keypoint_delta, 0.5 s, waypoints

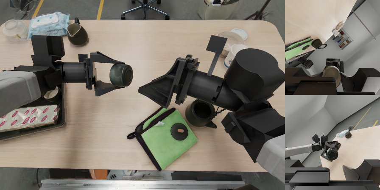R 15 331 180, -88 13 46, 42 65 63, 73. L -62 340 221, 98 18 12, 4 -69 72, 57. Camera 548, -1 90 43, 100 1 0

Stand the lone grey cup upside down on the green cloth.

R448507528498497498502502504 L501501498499508494499494509
